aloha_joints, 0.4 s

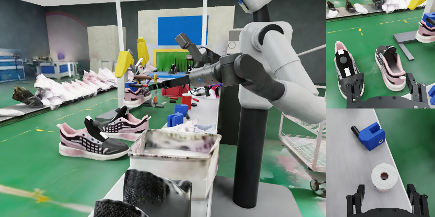R joints 15 58 -18 -122 24 47 57, 347 -126 134, 20 67 -71, 96 -29 0, 72. L joints 28 28 -58 -115 -29 32 -60, 362 447 219, 90 -33 -27, -35 -94 -1, 72. Camera 146 1144 328, 27 -93 -25, -96 -28 1
[0.497, 0.484, -1.011, -2.006, -0.509, 0.563, -1.042, 1.00, 0.261, 1.021, -0.308, -2.134, 0.419, 0.829, 1.002, 1.00]

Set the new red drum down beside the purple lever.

[0.497, 0.484, -1.011, -2.006, -0.509, 0.563, -1.042, 1.00, 0.365, 0.948, -0.480, -2.005, 0.311, 0.701, 1.078, 1.00]
